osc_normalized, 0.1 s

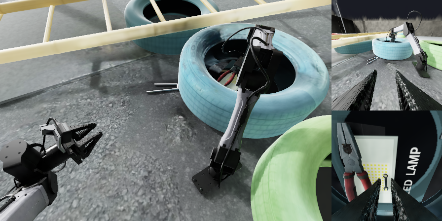R 284 -641 78, 4 -7 -100, -95 -31 -2, 24. L 262 62 224, 16 -99 0, -99 -16 1, 42. Camera -91 25 709, 51 -31 -80, -52 -85 0

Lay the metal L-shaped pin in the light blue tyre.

[0.005, -0.001, 0.136, -0.042, -0.026, 0.012, 0.48, 0.000, 0.000, 0.000, 0.000, 0.000, 0.000, 0.10]
